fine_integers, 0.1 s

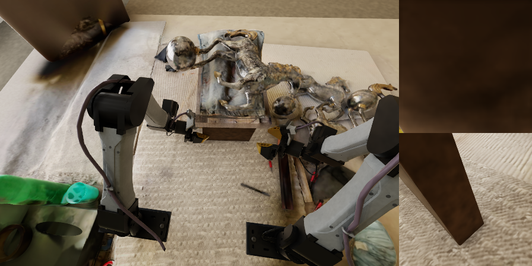R 343 -200 88, 46 82 -35, 78 -56 -29, 94. L 357 37 72, 4 -96 -26, -100 -5 2, 40. Camera 61 1 696, 42 9 -90, 12 -99 -5
34252,-20017,8846,-19717,-7776,-11348,9400,35663,3663,7188,14493,-13598,10845,4042

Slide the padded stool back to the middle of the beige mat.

34455,-17467,9528,-17707,-9164,-12577,9400,34453,7141,6728,14617,-12825,11494,2907
